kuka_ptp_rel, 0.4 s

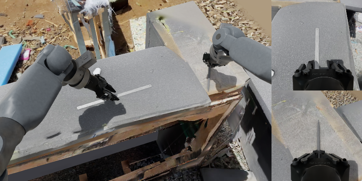R joints 39 46 -105 55 153 -34 34, 693 -543 10, 41 -24 -88, -53 -85 -1, 6. L joints -21 -86 76 -32 -56 20 63, 665 -119 25, 3 -59 -81, -100 -5 0, 38. Camera 90 -4 810, 58 -20 -79, -32 -95 0

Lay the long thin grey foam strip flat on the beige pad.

R: PTP_REL {A1 0.10, A2 -0.14, A3 0.10, A4 0.02, A5 -0.10, A6 0.02, A7 -0.03}
R: GRIP(27.2)
L: PTP_REL {A1 1.15, A2 -2.50, A3 0.61, A4 5.52, A5 0.26, A6 -2.17, A7 2.02}
L: GRIP(37.8)
